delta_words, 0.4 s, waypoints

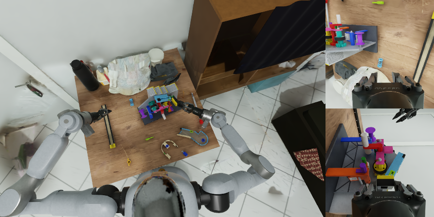R 78 1087 457, -90 0 43, 0 -100 -1, 40. L -337 1010 359, 30 84 45, -79 48 -38, 36. Camera 1264, -1 93 36, 100 1 0

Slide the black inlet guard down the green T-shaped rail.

R left 11 down 2 away 11 tipaway 0 close 40 L right 0 open 1
